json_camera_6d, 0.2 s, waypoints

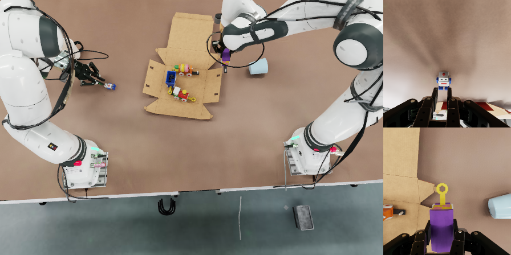R 162 -348 1158, 3 33 94, 100 -2 -2, 38. L -456 -233 1227, 72 36 60, 22 -93 29, 20. Camera 1139, -1 -31 -95
{"right": {"position": [0.162, -0.348, 1.158], "rotation": [-0.010, -0.944, 0.329, 1.000, -0.018, -0.021], "gripper": 0.038}, "left": {"position": [-0.456, -0.233, 1.227], "rotation": [-0.661, 0.080, 0.746, 0.220, -0.930, 0.294], "gripper": 0.020}}

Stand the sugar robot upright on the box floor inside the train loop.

{"right": {"position": [0.123, -0.332, 1.165], "rotation": [0.032, -0.947, 0.319, 0.999, 0.027, -0.021], "gripper": 0.000}, "left": {"position": [-0.456, -0.233, 1.227], "rotation": [-0.661, 0.080, 0.746, 0.221, -0.930, 0.295], "gripper": 0.019}}
